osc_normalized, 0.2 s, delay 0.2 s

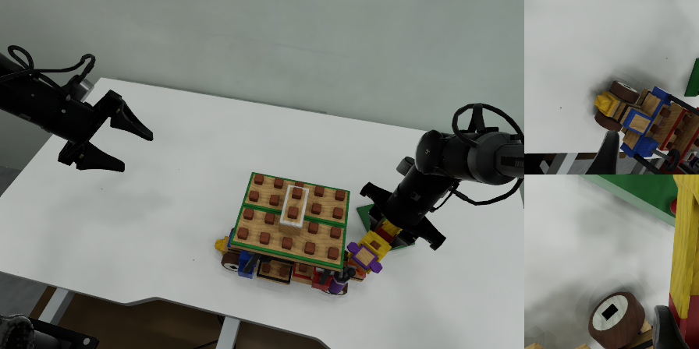R 305 -187 99, -14 10 -99, -56 -83 0, 32. L 312 262 225, 19 -61 -77, 47 -63 62, 73. Camera 21 -22 643, 56 12 -82, 21 -98 0

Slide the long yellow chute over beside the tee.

[0.003, -0.001, 0.012, 0.000, 0.000, 0.000, 0.06, 0.000, 0.000, 0.000, 0.000, 0.000, 0.000, -0.47]
